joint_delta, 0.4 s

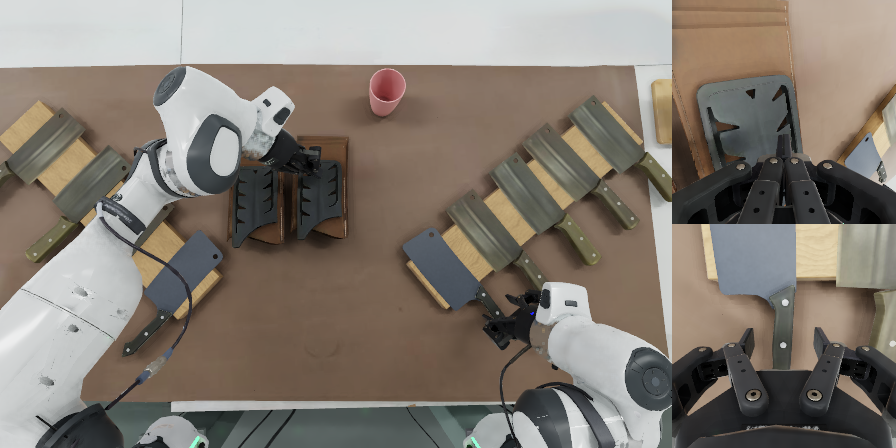R joints 12 -34 -6 -168 1 143 -31, 346 -350 63, 14 11 -98, 61 -79 0, 64. L joints -15 36 -14 -81 -31 117 -4, 639 32 94, -16 -56 -81, -1 -82 57, 0. Camera 436 -8 860, 12 0 -99, -1 -100 0

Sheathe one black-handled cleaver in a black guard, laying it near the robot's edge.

R506539497497504538498499
